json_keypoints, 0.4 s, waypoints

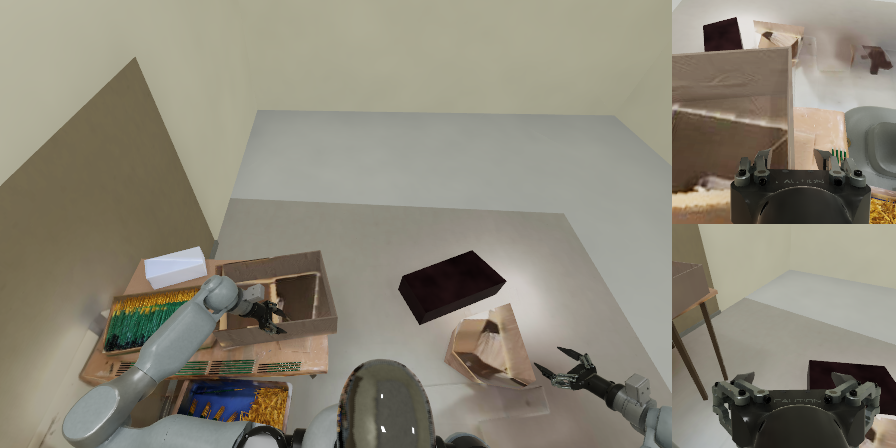R 298 -564 218, 73 39 -56, 49 -87 3, 101. L 390 250 136, 8 -53 -85, -99 -17 1, 56. Camera -60 76 1180, 66 1 -75, 4 -100 2
{"right": {"points": [209.7, -611.7, 284.8, 267.8, -511.7, 216.3, 327.3, -617.0, 219.9]}, "left": {"points": [379.7, 313.4, 237.3, 352.2, 243.7, 136.1, 427.3, 256.7, 135.4]}}

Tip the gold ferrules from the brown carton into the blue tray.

{"left": {"points": [389.7, 324.7, 289.4, 341.8, 251.1, 187.7, 460.8, 272.7, 187.9]}}
